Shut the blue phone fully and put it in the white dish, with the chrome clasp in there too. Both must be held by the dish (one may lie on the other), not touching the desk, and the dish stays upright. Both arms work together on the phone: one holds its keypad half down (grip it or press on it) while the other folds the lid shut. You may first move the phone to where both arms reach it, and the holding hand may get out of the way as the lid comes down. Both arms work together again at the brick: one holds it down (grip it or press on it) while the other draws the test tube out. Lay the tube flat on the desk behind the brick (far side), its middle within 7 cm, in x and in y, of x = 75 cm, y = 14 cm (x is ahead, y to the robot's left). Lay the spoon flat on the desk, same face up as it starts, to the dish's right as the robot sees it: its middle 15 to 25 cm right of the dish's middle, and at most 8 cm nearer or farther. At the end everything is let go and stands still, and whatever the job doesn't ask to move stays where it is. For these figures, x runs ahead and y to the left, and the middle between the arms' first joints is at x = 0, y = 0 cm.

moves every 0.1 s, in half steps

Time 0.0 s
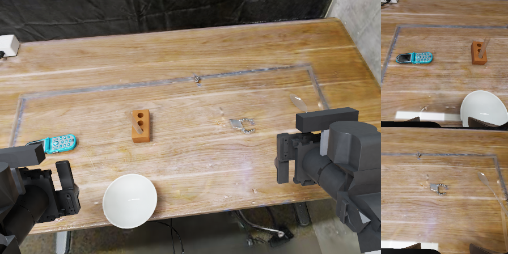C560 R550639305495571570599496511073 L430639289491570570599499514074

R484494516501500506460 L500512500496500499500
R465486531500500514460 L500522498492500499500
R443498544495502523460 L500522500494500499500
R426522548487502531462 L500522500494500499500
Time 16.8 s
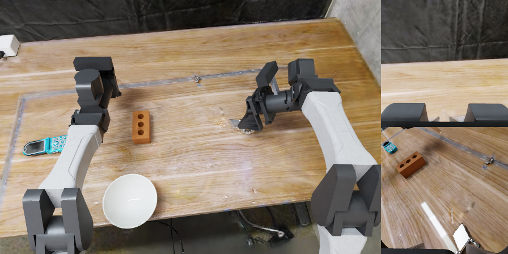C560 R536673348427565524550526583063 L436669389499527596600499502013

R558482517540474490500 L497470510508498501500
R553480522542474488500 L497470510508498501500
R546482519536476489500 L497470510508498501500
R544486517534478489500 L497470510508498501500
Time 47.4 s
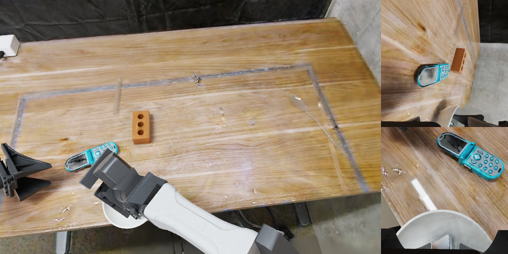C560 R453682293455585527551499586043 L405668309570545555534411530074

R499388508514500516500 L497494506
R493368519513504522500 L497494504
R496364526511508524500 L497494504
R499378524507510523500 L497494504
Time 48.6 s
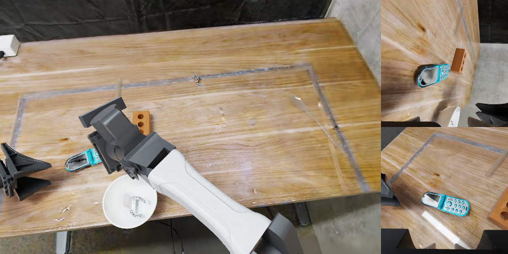C560 R444659313443572539573522564023 L405667310570545555534411530074

R466504556482530530487 L497482520507504505500
R462520569479536533489 L504492527505506505500
R467534574477540533489 L512508530504510503500
R469546570475540533496 L517532535498512500500
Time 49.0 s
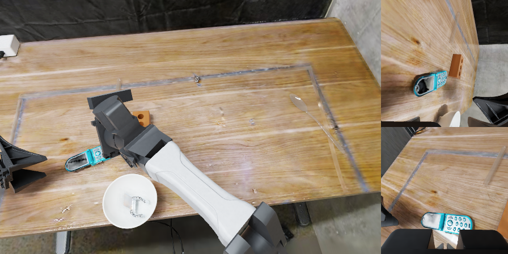C560 R437661324439566544578539550002 L402666315569545557537411525074

R470548568475542533495 L521548539496516499500
R473550561477540531500 L523550538498516500500
R475550557479538531500 L519548533500514502500
R490560539481530519500 L522544517498510500500
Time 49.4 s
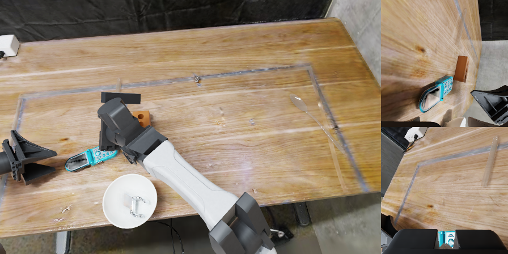C560 R431669332437561548578555532000 L404674321573545552537411525074

R502566525482524510500 L524540503496506497500
R510564516485518504500 L527536496494504497500
R513564510488514500500 L527536492493504495500
R517568507486510496500 L530528490489504492500
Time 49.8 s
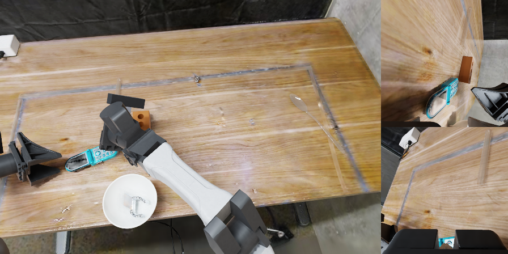C560 R430673335438560550577560524000 L405678321573545552537411525074

R518574505487508494500 L527524494491504495500
R518574505491506495500 L527528496493504495500
R518566505493506495500 L527530496493504495500
R519558505493504495500 L527530494491504495500
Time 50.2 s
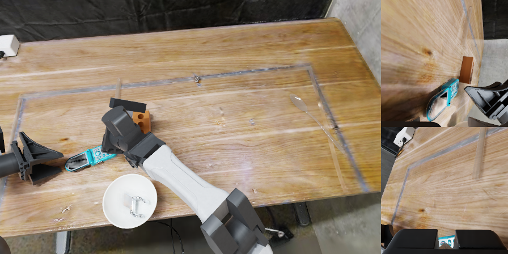C560 R430678335438561550577560522000 L405679322573545551538411524074

R519550505493504495500 L525528492491502495500
R514546500493504495500 L520524491493502495500
R511546494493502495500 L516520488491502495500
R506546489493502495500 L510518485492502497500
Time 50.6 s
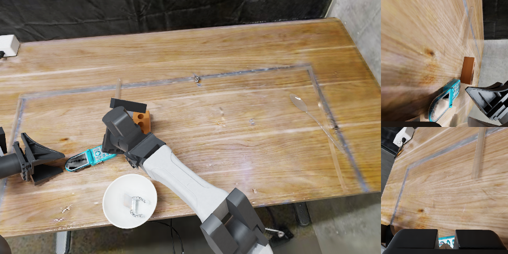C560 R430679335438561550577560522000 L406680322573545552537410524074

R502546486493500495500 L506518487494502497500
R504542488493500495500 L508518487494502497500
R507540493493502495500 L512518488494502497500
R509540493493502495500 L512516488492502497500
R509540493495502495500 L512518488492502497500
R509538493495502495500 L512518488492502497500
R509538493493502495500 L512518488492502497500
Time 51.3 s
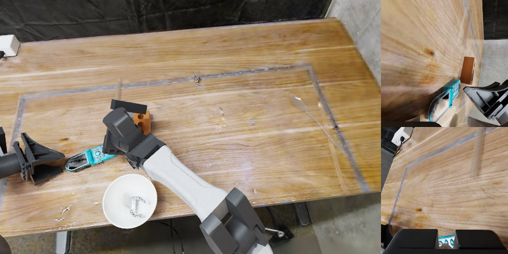C560 R430680335439561550577560522000 L406680322573545552537410524074

R509536495495502495500 L512518488492502497500
R507534495495502495500 L512518488492502497500
R509534495495502495500 L512518488492502497500
R507534495495502495500 L512518488494502497500
R509534495495502495500 L510516489494502499500
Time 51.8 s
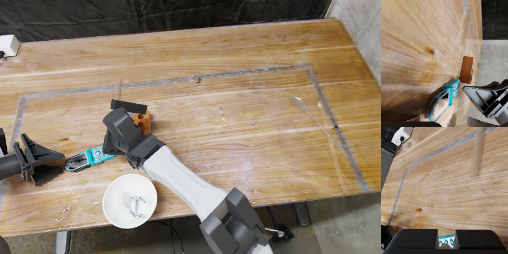C560 R430680335439561550577560522000 L406680322574543552535410525073

R507534495495502495500 L506516489494502501500
R507534495495502495500 L505516493493502503500
R507534495495502495500 L503516492495502503500
R507534495495502495500 L503518492495502503500
R507534495495502495500 L505516493495502503500
R507532495495502495500 L505516493495502503500
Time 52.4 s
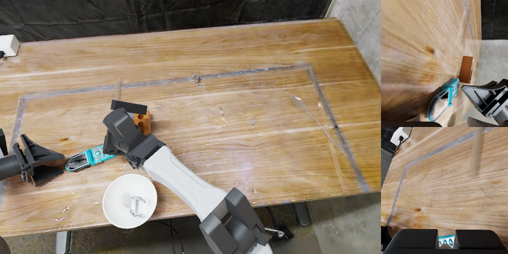C560 R430681335439562550578559521000 L406680321574542552534409525073

R507528495495502495500 L505516493493502503500
R505520495 L505516493493502505500
R505512497 L503518494495502505500
R503510496 L503516494495502505500
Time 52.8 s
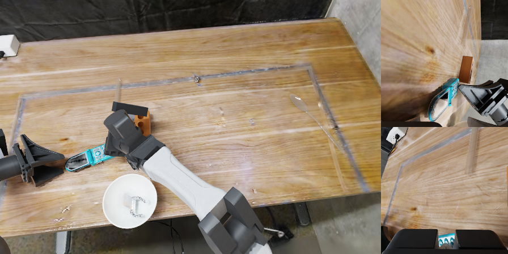C560 R430683335440563549578559520000 L406680321574542552534409525073

R503508494 L503516492493502505500
R503508494 L503516492493502505500
R503508494 L503516494495502505500
R503508494 L503516494495502505500
R503510494 L503516494495502505500
R503510494 L503516494495502505500
R503510494 L503516492495502505500
R503508494 L503516494495502505500
R503508494 L503516494495502505500
R503506496 L503516494495502505500
R503506496 L503516494495502505500
R503506496 L503516494495502505500
R503506496 L503516494495502505500
R503506496 L505514495495502503500
R503506496 L503514494495502503500
R503506496 L503514494495502503500
R503504496 L503514494495502503500
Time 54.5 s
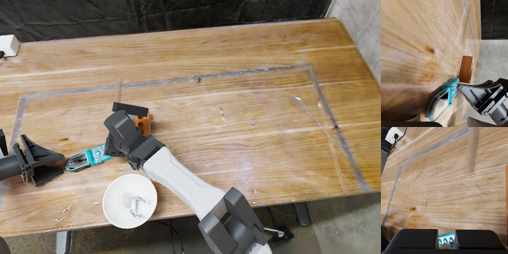C560 R430683335440563549578559520000 L406680321574542552534409524073

R503506496 L503514494495502503500
R503506496 L503514494495502503500
R503510496 L505506497495502503500
R503512496 L508500497495502503500
R503520496 L518484505497502506500
R503526496 L527468512501504508500
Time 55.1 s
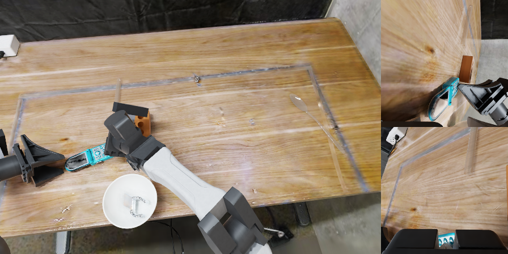C560 R430683335440562550578560520000 L406680321574543552535409525073

R503530494 L536458517501504508500
R505534495 L539448526505502509500
R505534493 L536446528507502505500
R507536493497498495500 L529444524508500501500
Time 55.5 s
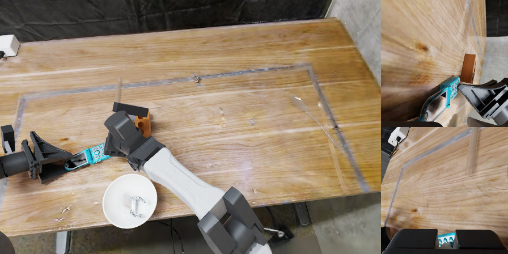C560 R430683335439561550577560520000 L411681323574547549539411526073

R507536493497498495500 L505428519515498496500
R509538491495498493500 L483408518523496495500
R510540489495498491500 L483388518530498488500
R510540489495498491500 L487370518537500483500
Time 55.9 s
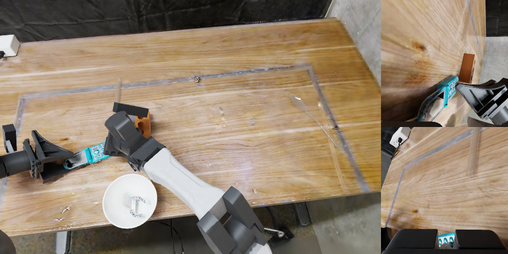C560 R429683336438560551577561520000 L412679323575545549537411526073

R510542489495498491500 L507368519538502475500
R510544489493498491500 L532378517535504471500
R510544489493498491500 L546380519531504480500
R510544489495498491500 L552378520528504490500
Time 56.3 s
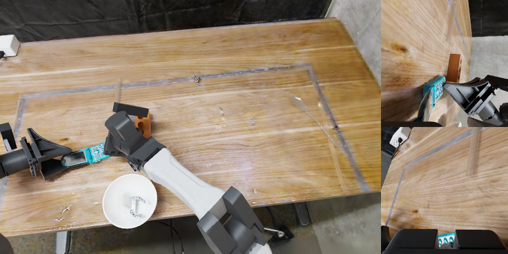C560 R429683336438560551577561520000 L414674324577535553530406518073

R512540490495498491500 L563376523526508504500
R512538490493498491500 L568376522526510514500
R509508491497498493500 L562394519527510520500
R509476493499498496500 L554414516527510524500
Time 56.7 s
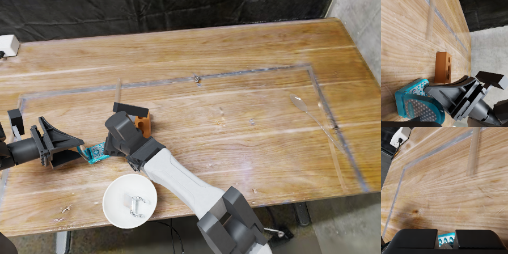C560 R429683336438560551577561520000 L424666327577538551539408508073

R508454497500498498500 L542428514523508524500
R524430500504498501500 L534438513523508526500
R538408506510498503500 L534442515525510526500
R544392506511496506500 L532442515526510526500
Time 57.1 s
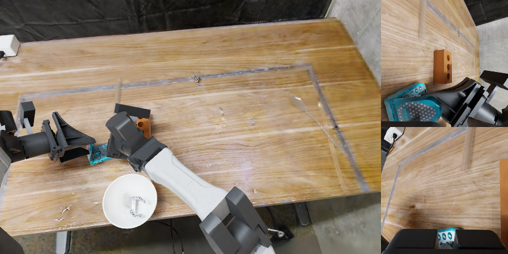C560 R433683333441564549579559518000 L430666328575545549550414503073

R559388509513496506500 L534446515530512529500
R575386511515496508500 L536450515530514531500
R565392512517496511500 L528448514529512524500
R567398512517496511500 L528454514529512524500
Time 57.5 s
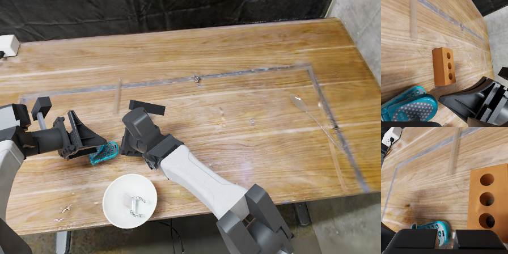C560 R444679333443565550580557518000 L436669329571552546561421495073

R570410506517494507500 L526458514529514524500
R576418503516492504500 L526458514530516527500
R581418512518492503500 L524462514531516525500
R585416516520490503500 L522464513529514522500
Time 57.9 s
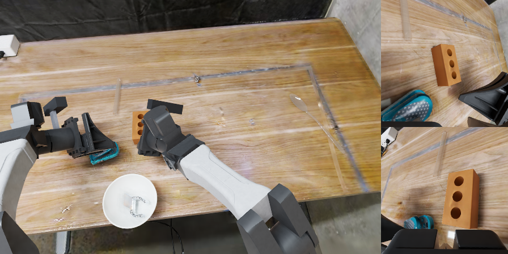C560 R457678333444566550582555519000 L440673330568559544570430486073

R585416516520490501500 L518464515529514522500
R558418515520490503500 L514454514526510516500
R557422512520490501500 L510460514523508511500
R564430507518488499500 L508474511517508507500
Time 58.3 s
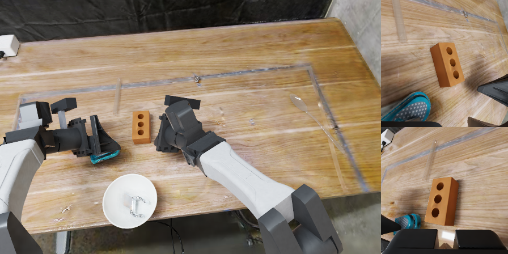C560 R469676334446567550583551521000 L442675330565562544574437479073

R578434507519488497500 L508486511513508506500
R565432512518490501500 L509490509514506504500
R569430512518490499500 L509494509512506504500
R570430508518488499500 L509500505506504503500
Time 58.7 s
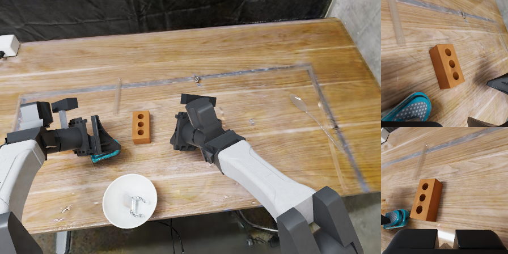C560 R481676335448569551585547524000 L442675331565561545575438476073

R580432508519488497500 L508506503
R563432511518490499500 L508506503
R563434511519490497500 L507478509508504501500
R568434508521488497500 L506450515514504504500
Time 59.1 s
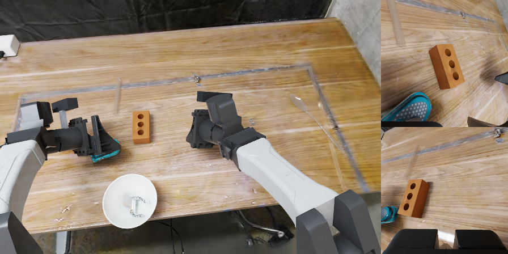C560 R493675336450570551586543526000 L442675331565561545575438475073

R580436506521488495500 L505424521518504505500
R565436510519490497500 L503422523519502505500
R565436512521490497500 L497412524521504505500
R566436508521488497500 L491404521526506504500
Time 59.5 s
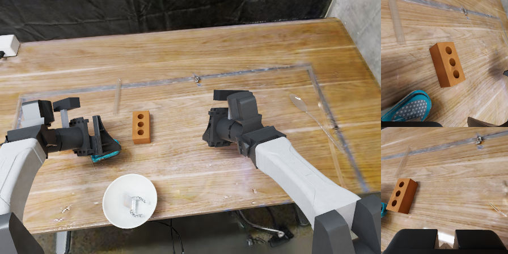C560 R505674337452571552588539528000 L442675330563564544577441476073

R578438505519488495500 L489394523528508504500
R563436509519490497500 L491402521528508502500
R565436512521490495500 L487426522526512504500
R568438508521488495500 L483454520523516505500
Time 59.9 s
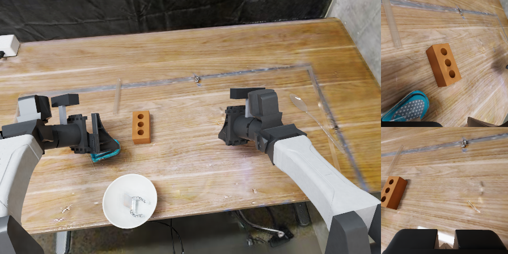C560 R516673337454572552589535530000 L442671330563565542577443471073

R580438508521488493500 L477476521521518507500
R563438509521490495500 L477486521518514505500
R563434513523490493500 L477486519518516505500
R565430514525488494500 L475470519523518507500
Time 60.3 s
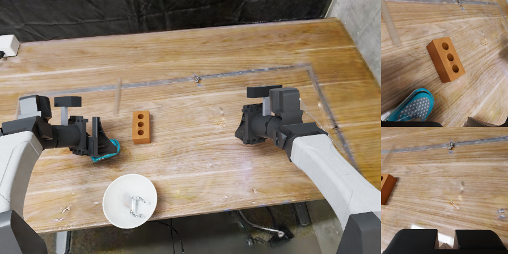C560 R528672338456573553590530533000 L440675329564567537577447464073

R574422517525488492500 L474456525531520511500
R566420522527490494500 L476452525529516508500
R566418530529490492500 L476458525529516510500
R567416536529488492500 L477464521527518510500
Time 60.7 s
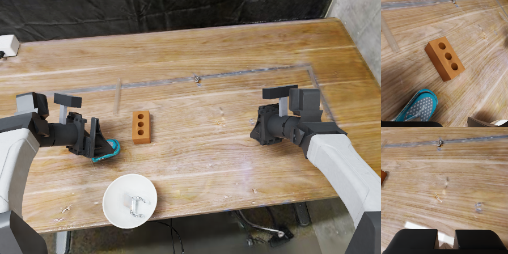C560 R539673338458574552590527534000 L438674329564568536576454453073

R581414542530488490500 L475466519527520510500
R568418544529490492500 L477464521525518508500
R569438538525488492540 L474464523527518510500
R571460529520488491540 L474462525529518510500
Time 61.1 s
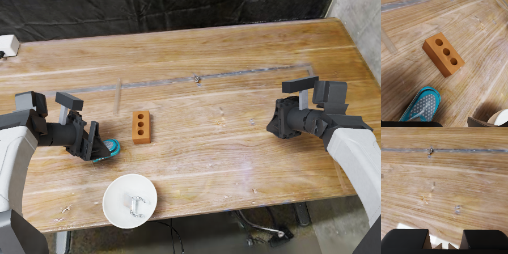C560 R551668340460573556590521537019 L436674328563570533573461444073

R581474526516488488535 L474464523529520510500
R571476527516490490514 L476464523525516508500
R571470529518490490500 L476464523527518508500
R575460529520488489500 L475464521527518510500
